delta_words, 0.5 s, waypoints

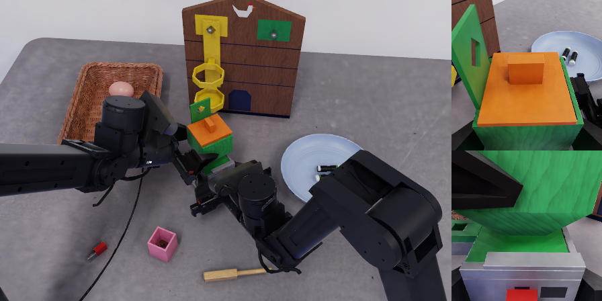R -24 689 527, -50 21 84, 86 1 51, 60. L -39 616 527, 78 42 47, 52 0 -86, 64. Camera 743, 0 77 64, 100 0 0

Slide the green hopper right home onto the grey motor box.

R tipaway 0 close 42 L left 3 up 2 near 2 ccw 1 open 16
